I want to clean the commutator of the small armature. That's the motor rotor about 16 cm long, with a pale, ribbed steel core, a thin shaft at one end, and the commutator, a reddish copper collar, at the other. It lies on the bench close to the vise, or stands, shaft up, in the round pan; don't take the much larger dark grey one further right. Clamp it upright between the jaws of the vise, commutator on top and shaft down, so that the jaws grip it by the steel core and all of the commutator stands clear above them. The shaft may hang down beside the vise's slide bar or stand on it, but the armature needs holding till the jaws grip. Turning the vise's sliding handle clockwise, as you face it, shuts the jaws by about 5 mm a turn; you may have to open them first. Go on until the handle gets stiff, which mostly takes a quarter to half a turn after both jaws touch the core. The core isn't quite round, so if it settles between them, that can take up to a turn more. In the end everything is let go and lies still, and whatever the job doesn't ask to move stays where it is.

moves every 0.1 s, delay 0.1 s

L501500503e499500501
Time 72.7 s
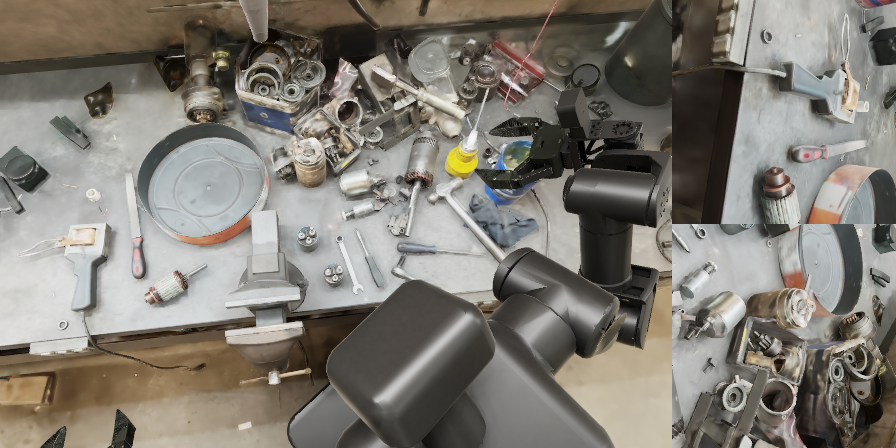C568 R568685364426558534543503590095e623696285 L388720246476557578595499530095e478706170

L502500512500503500500e495501504
L505500525501506500500e489503509
L507499537501510501500e483503514
L510498546500513501500e478503517
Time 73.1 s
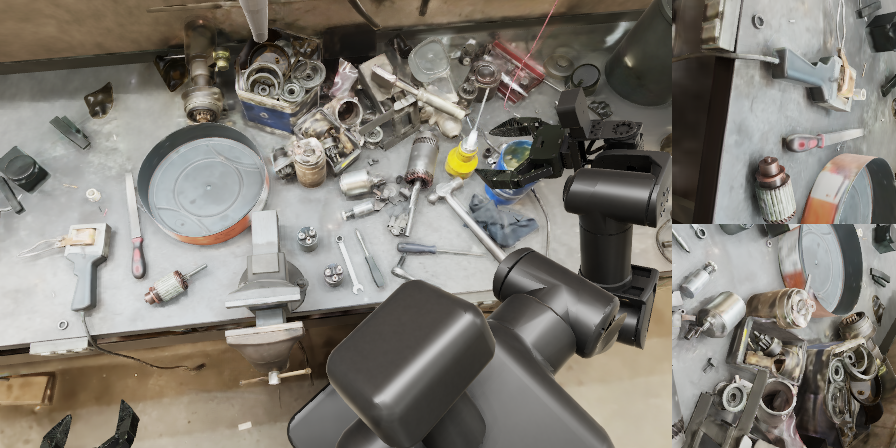C568 R568685364426558534543503590095e623696285 L389721252480557580597498525095e475706173

L513497554499515502500e473502521
L517496560499517503500e471501524
L521496562498518504500e469499526
L524496561496519505500e467496528
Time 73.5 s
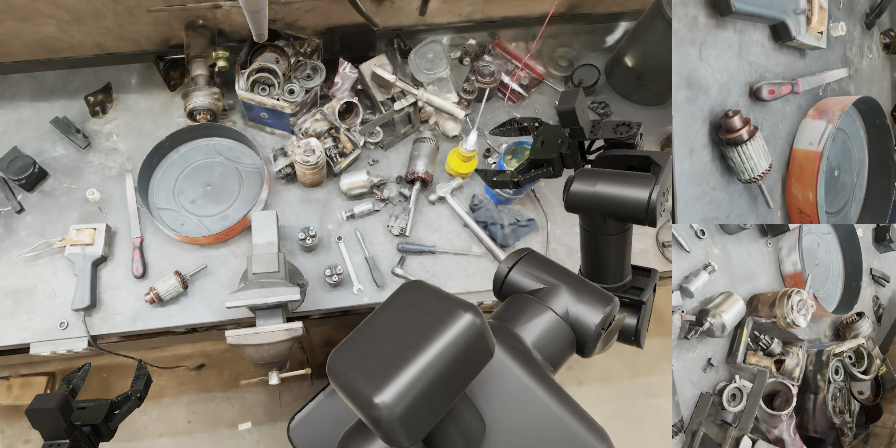C568 R568685364426558534543503590095e623696285 L396721274496558582600500504095e465707181

L527496559494521506500e465493530
L527497555492521508500e465490530
L525499548491520510500e466487529
L523502541490520511500e467484527
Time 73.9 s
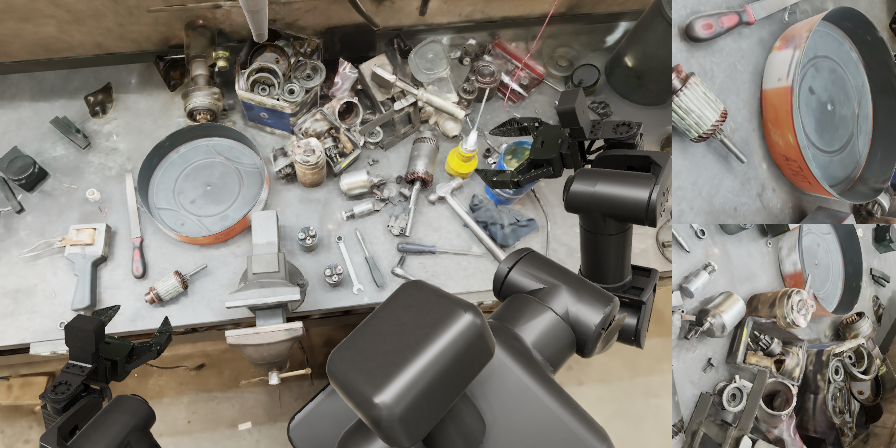C568 R568685364426558534543503590095e623696285 L407721297513566574597508476095e453704193

L518505532488519512500e468482526
L512507524486517514500e470480524
L506508516486515514500e473478521
L501509509486513514500e475478518
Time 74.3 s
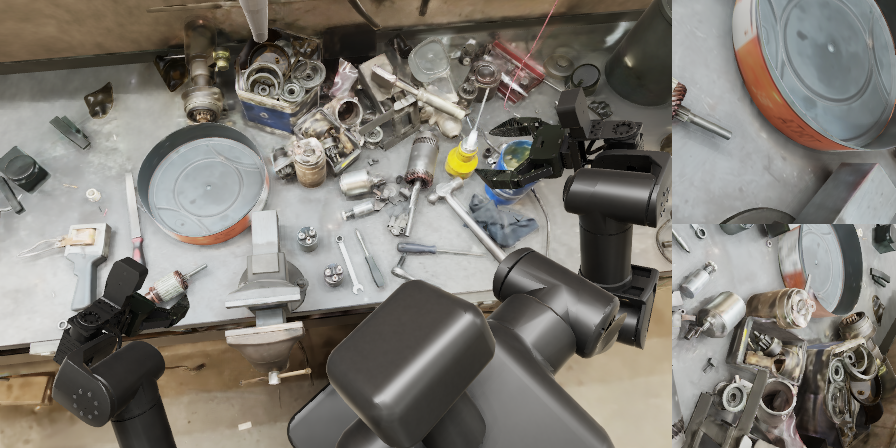C568 R568685364426558534543503590095e623696285 L414724309518580557585517450095e441698203

L494509503486510515500e478478515
L490508499487509514500e480479512
L486507495488507512500e483480510
L483506493489505511500e486482507
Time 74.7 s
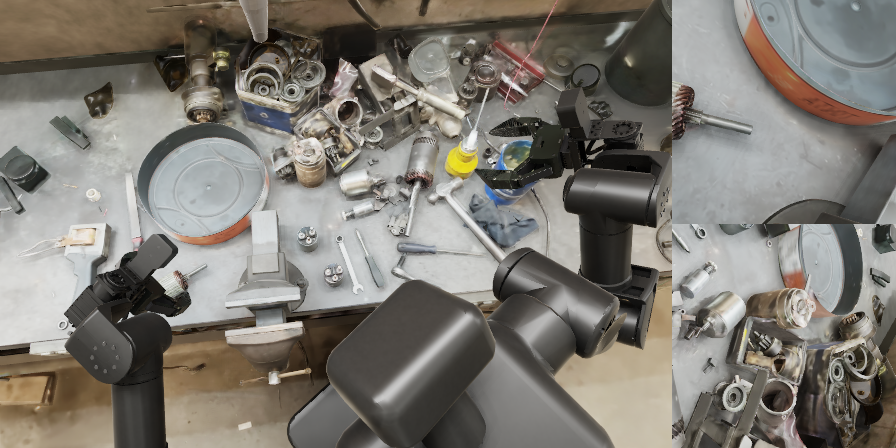C568 R568685364426558534543503590095e623696285 L413728311509592539573520434095e433690210

L485504493491504510500e489485505
L487503493493502507500e492489503
L491501494496501504500e495493501
L494500496e497496499
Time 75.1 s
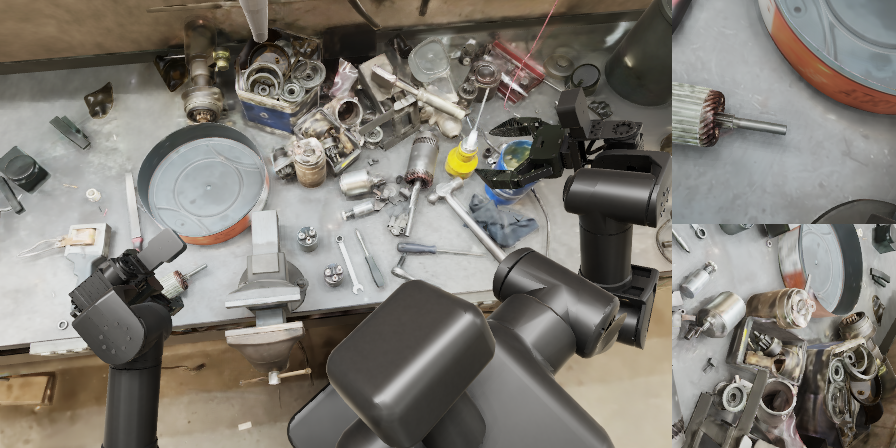C568 R568685364426558534543503590095e623696285 L409730309500596528567521429095e429685212

L496500497
L497500497
L496500497
L496500498
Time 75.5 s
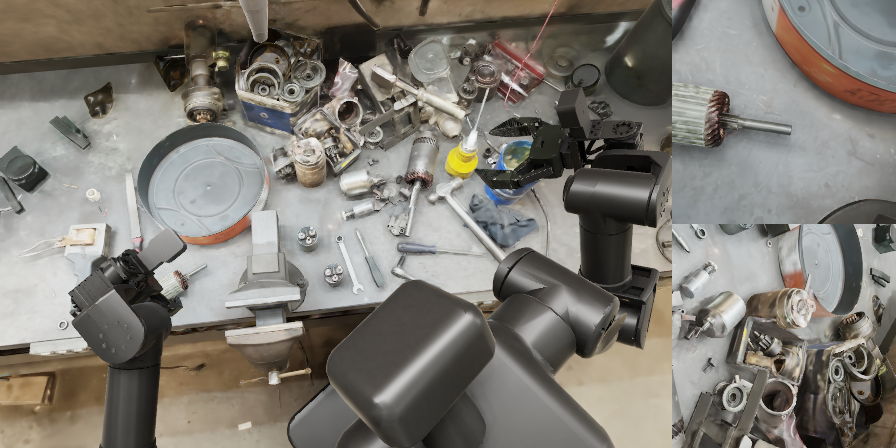C568 R568685364426558534543503590095e623696285 L408730309500596527566521428095e429684212

L498500499
hold
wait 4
L500509503493504500489
L501518506485507501489
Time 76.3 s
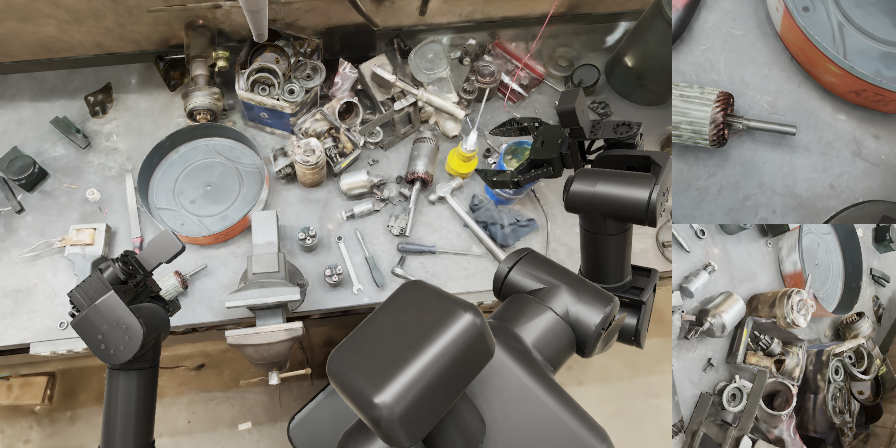C568 R568685364426558534543503590095e623696285 L407731308499597525566519427095e428683213

L505521512483508500480
L507521515484509500484e499481543
L504520511491506500488e499485526
L502516507497503501494
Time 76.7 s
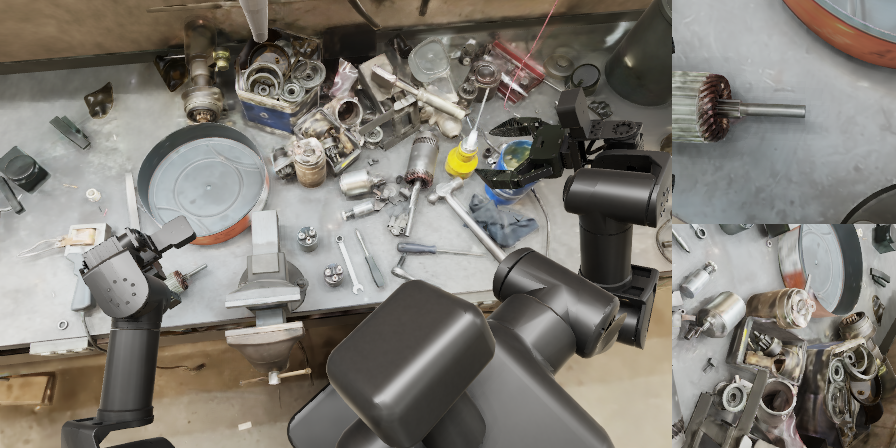C568 R568685364426558534543503590095e623696285 L406740309500600503558502419076e428679225

L505515504
L508513505
L508511505e500496506
L508510505499502499500e499494506
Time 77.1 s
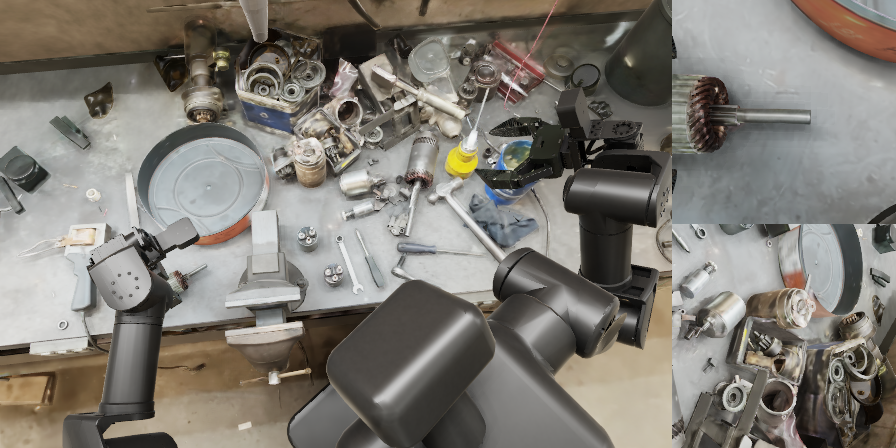C568 R568685364426558534543503590095e623696285 L406746310500600501557501418072e428678227

L502506502
L501505502
L504505503
L506506504
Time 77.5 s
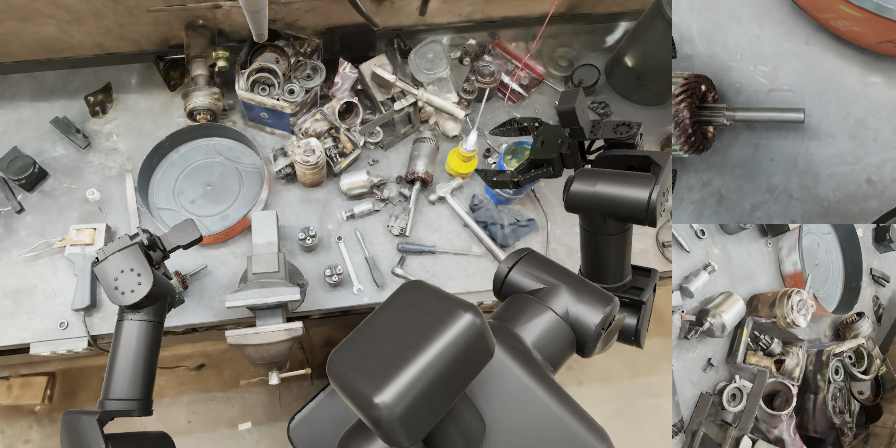C568 R568685364426558534543503590095e623696285 L406748310499600500557501418072e427677228

L507506504e499496505
L508504505e498494505
L502500503499501500460
L500499501500500500460
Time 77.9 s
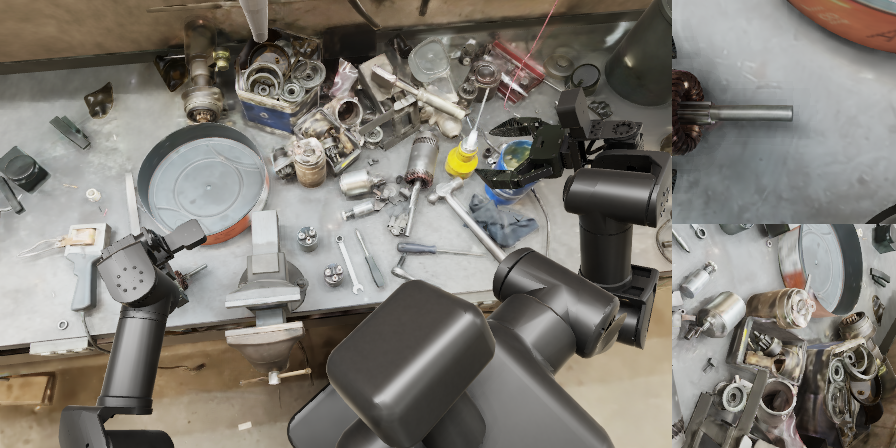C568 R568685364426558534543503590095e623696285 L407750311500600500556500417069e427676229

L502500501500500500460
L503500502500501500460
L502500501500501499460
L502500501500500499460
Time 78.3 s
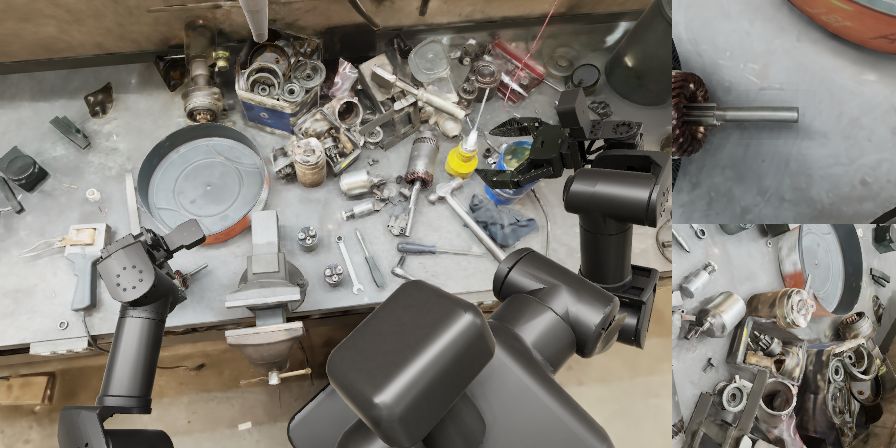C568 R568685364426558534543503590095e623696285 L407750311500600500556500417054e427675229

hold
hold
L502500501
L502500501
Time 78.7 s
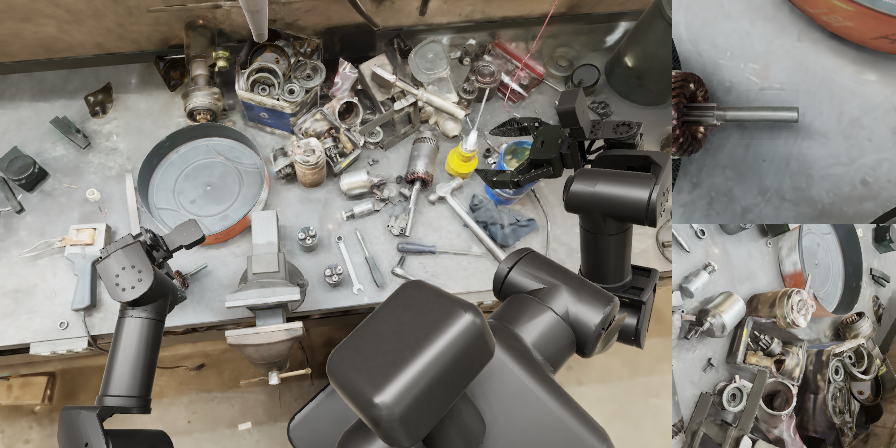C568 R568685364426558534543503590095e623696285 L407750311500600500556500417054e427675229

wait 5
L501485501
L500471501
L492464505504503504490
L482465504506504508490
L476472503507507511490e486482483
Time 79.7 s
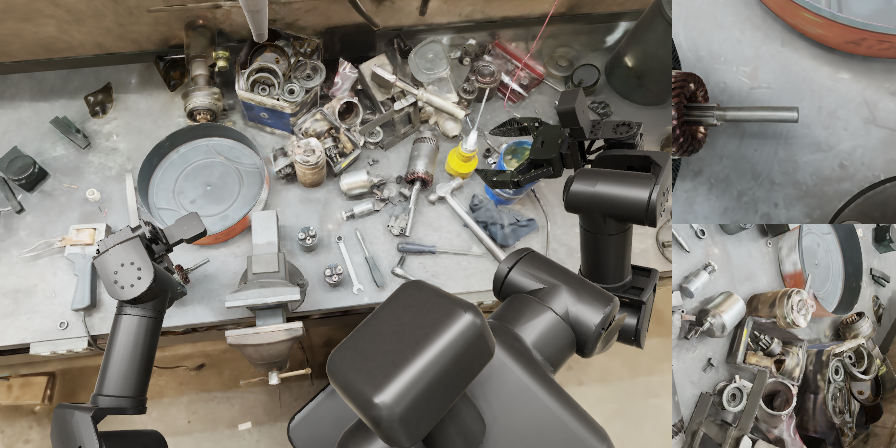C568 R568685364426558534543503590095e623696285 L409741312499600502553502415054e425672228

L475476506509510513490e486483480
L475480503509511515490
L478484501508511515490
L482488500507511515490
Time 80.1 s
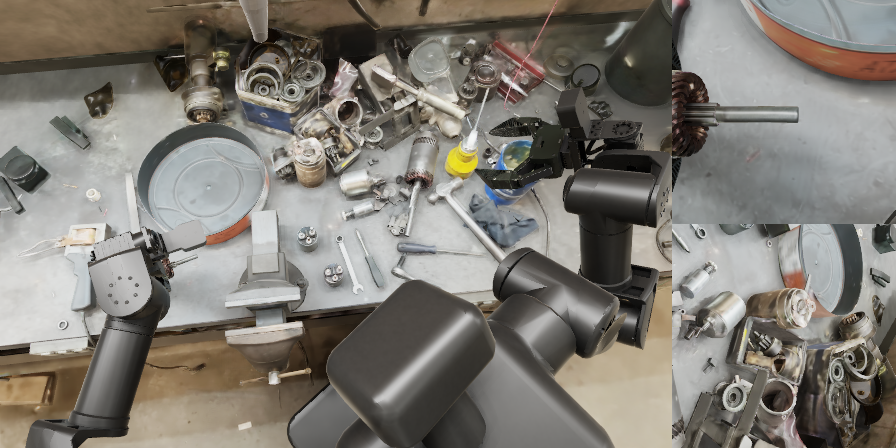C568 R568685364426558534543503590095e623696285 L402733316483597515538520410054e421668221

L482490499507511515490
L483489498507511515490
L482488497507511515490
L483488498507511514490
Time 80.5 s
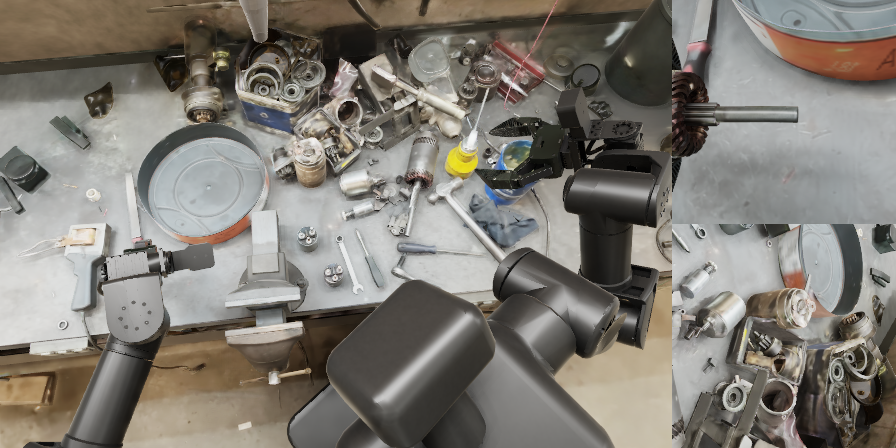C568 R568685364426558534543503590095e623696285 L398729317468590529515535408054e419667213

L483487498507511514490
L483486497507511515490
L483485497507511515490
L484486496507512515490
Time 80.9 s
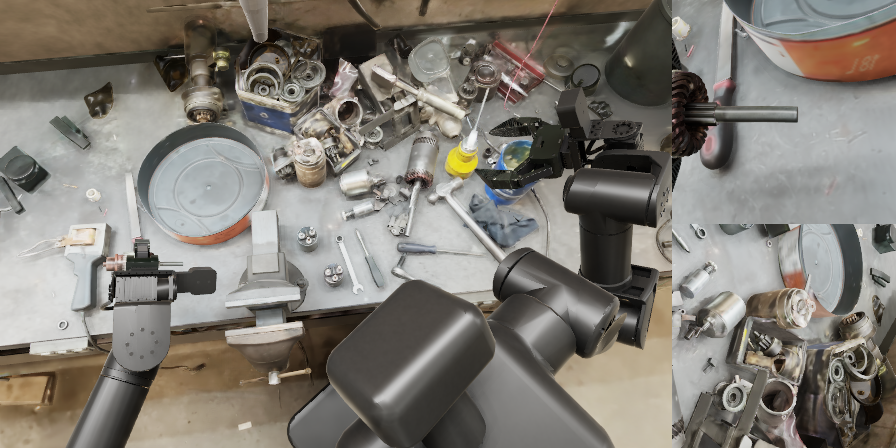C568 R568685364426558534543503590095e623696285 L394725318458579545491545411054e418665204

L485485496507511515490
L488486495506511515490
L492485496506511515490
L495485496506511515490
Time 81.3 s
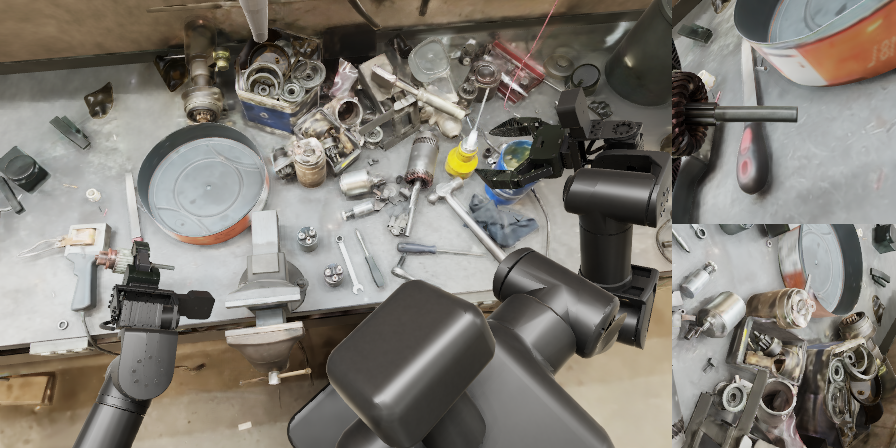C568 R568685364426558534543503590095e623696285 L391720319452564560465549420054e418663195

L499485496507511515490
L504485496507511515490
L506485496506510515490
L509483496506510515490
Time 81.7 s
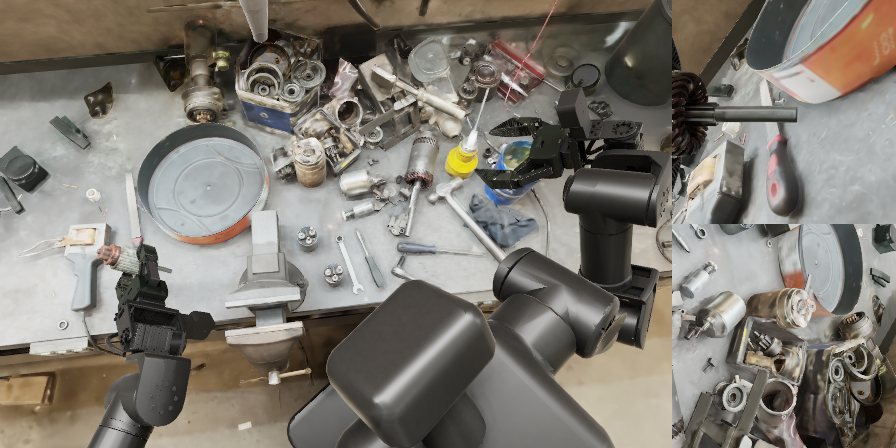C568 R568685364426558534543503590095e623696285 L394715319452548574442546433054e419662188

L512482497507511515490
L515481497506511514490
L516481497506511514490
L518477498507512515490
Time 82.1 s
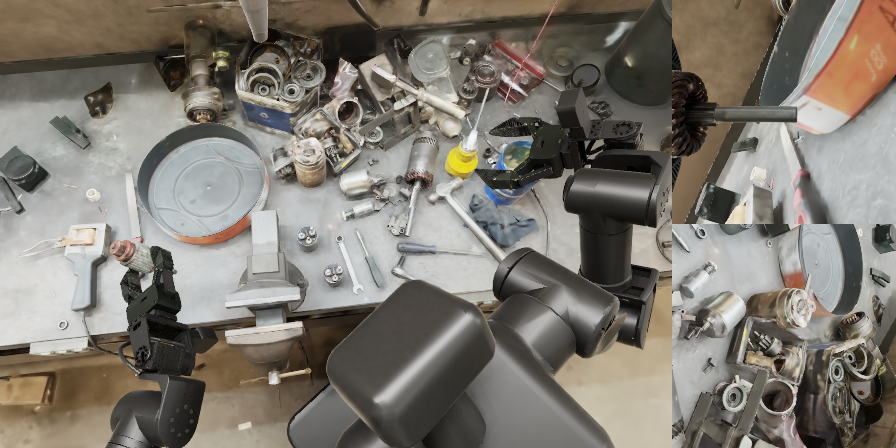C568 R568685364426558534543503590095e623696285 L402709320458532585423537448054e420661184

L519477497506511515490
L521476497506511515490
L523474498507512515490
L524474498507512514490
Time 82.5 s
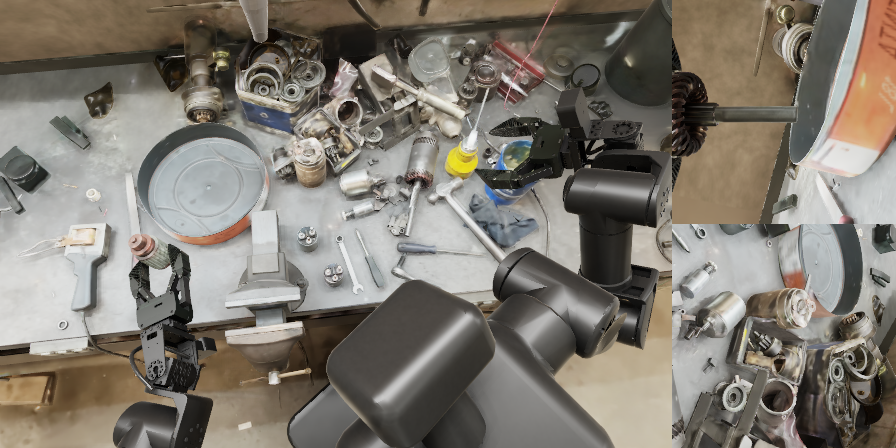C568 R568685364426558534543503590095e623696285 L413701320469516594409522466054e421660180

L523474498507511514490
L524473498507511515490
L525474498506512515490
L512482498504507508490
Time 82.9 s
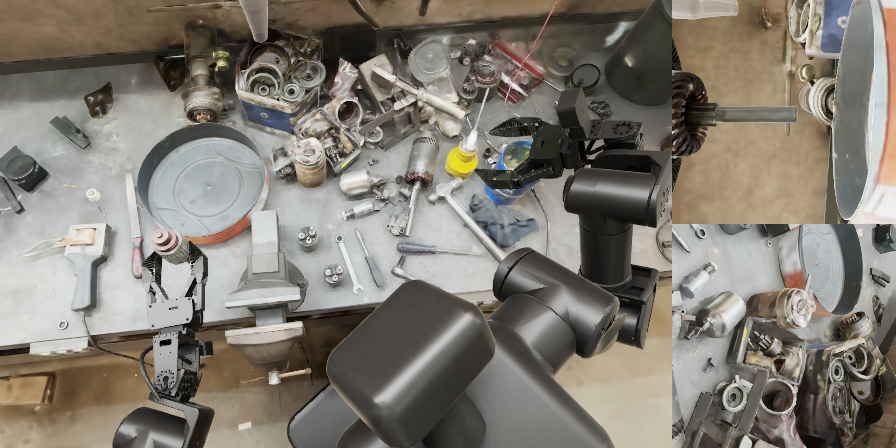C568 R568685364426558534543503590095e623696285 L425693321485504599401505485054e421660179

L499489498502501502490
L495493497
L495493497
L495494498
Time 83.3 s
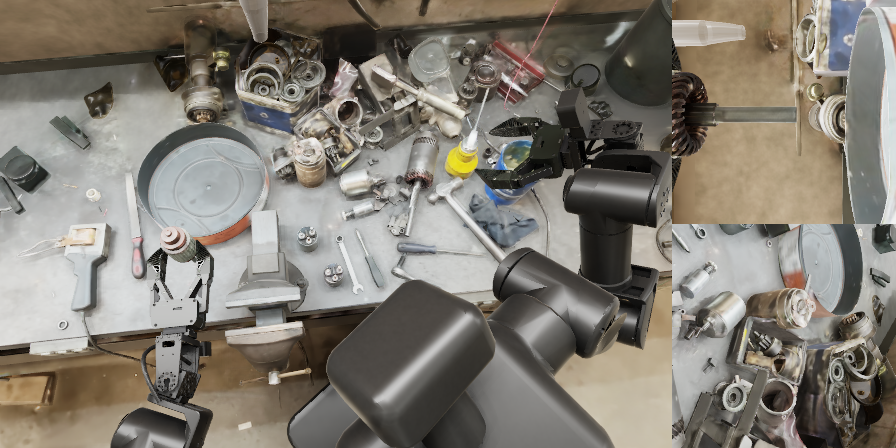C568 R568685364426558534543503590095e623696285 L428691321489502599401502489054e421659178

L495494498
L497494498
L498496499
L500497500
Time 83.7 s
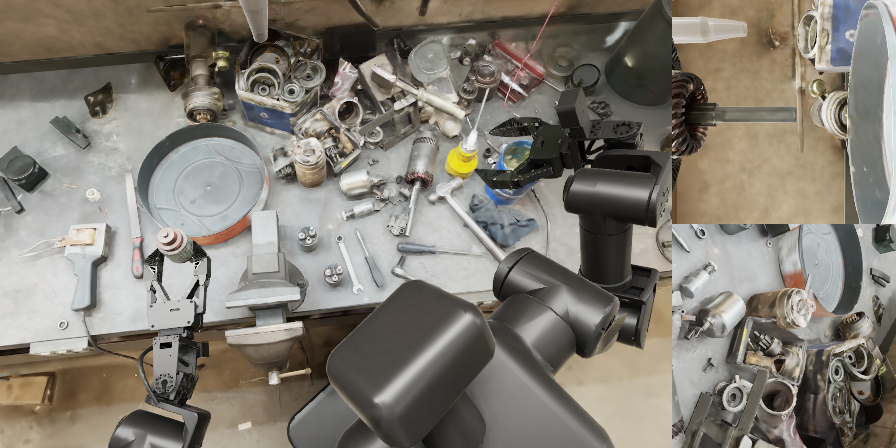C568 R568685364426558534543503590095e623696285 L427690320488501599401501488054e422659177

L500498500
hold
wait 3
R498500501e500500501
R492501503501498500500e498501504
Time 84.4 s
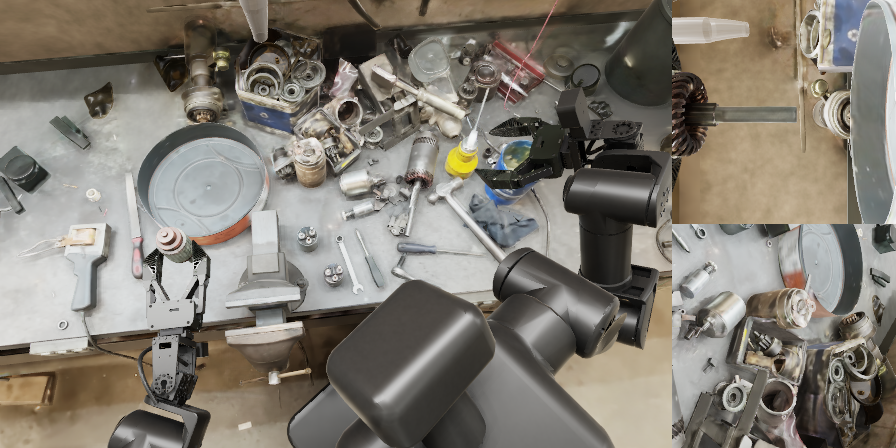C568 R568685365426558534543503590095e623696285 L427689320488501599401501488054e422658177

R482502505502495501500e496503507
R472502508503493502500e493504511
R464501509504492502500e492504515
R454500509505490503500e490505518
